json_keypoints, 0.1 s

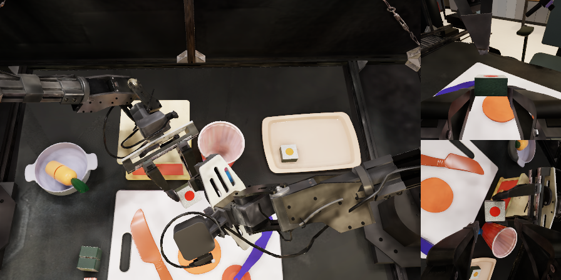R -4 -28 202, 32 50 -80, 69 45 56, 51. L 23 1 157, -83 -50 -26, -52 86 1, 36. Camera -219 -29 866, 44 -2 -90, -2 -100 2
{"right": {"points": [-42.5, -88.1, 298.3, -28.6, -43.8, 182.0, 20.7, -11.5, 222.1]}, "left": {"points": [122.8, 60.6, 187.9, 9.0, 24.6, 157.1, 37.9, -23.1, 156.7]}}

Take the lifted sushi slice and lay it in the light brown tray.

{"right": {"points": [-42.6, -87.9, 298.3, -28.9, -44.1, 181.7, 21.1, -11.3, 222.3]}, "left": {"points": [126.1, 59.1, 193.5, 16.3, 16.1, 163.1, 37.8, -19.0, 163.1]}}
